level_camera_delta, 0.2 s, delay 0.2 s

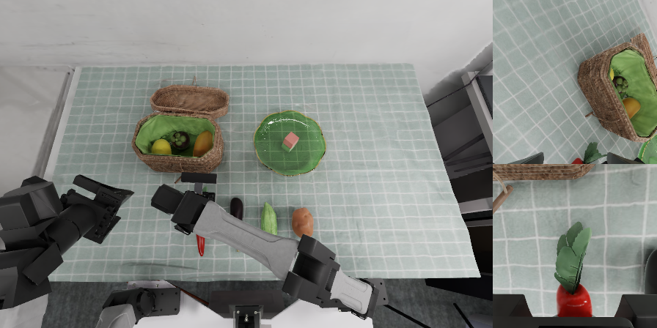R -142 709 57, -11 97 20, 99 11 -3, 29. L -294 545 82, -8 82 57, 52 -45 73, 74. Camera 755, 0 94 33, 100 0 0

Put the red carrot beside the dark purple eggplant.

R507527496497500493471 L500500500
